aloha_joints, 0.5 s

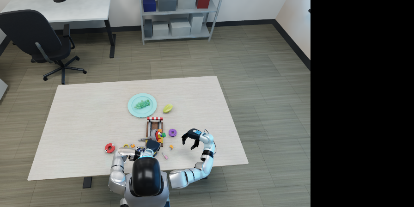R joints -27 -62 -3 38 9 -52 63, 228 -259 149, -63 53 -57, 65 76 -1, 44, tips -56 55 113, -54 107 120, -62 49 36. L joints -72 12 -94 -4 -24 68 37, 237 -52 40, -6 -5 -100, 78 -63 -2, 34, tips 3 60 124, 3 102 131, 42 42 54. Camera -154 -32 1215, 56 -3 -83, -7 -100 -1
[-1.255, 0.211, -1.633, -0.062, -0.423, 1.178, 0.647, 0.35, 0.003, 0.060, 0.124, 0.003, 0.102, 0.131, 0.042, 0.042, 0.054, -0.474, -1.081, -0.055, 0.655, 0.164, -0.906, 1.101, 0.45, -0.056, 0.055, 0.113, -0.054, 0.107, 0.120, -0.062, 0.049, 0.036]

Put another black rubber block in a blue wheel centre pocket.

[-1.216, 0.176, -1.660, 0.037, -0.395, 1.119, 0.654, 0.42, 0.003, 0.060, 0.124, 0.003, 0.102, 0.130, 0.042, 0.042, 0.054, -0.474, -1.081, -0.055, 0.655, 0.164, -0.906, 1.101, 0.50, -0.056, 0.055, 0.113, -0.054, 0.107, 0.120, -0.062, 0.049, 0.036]
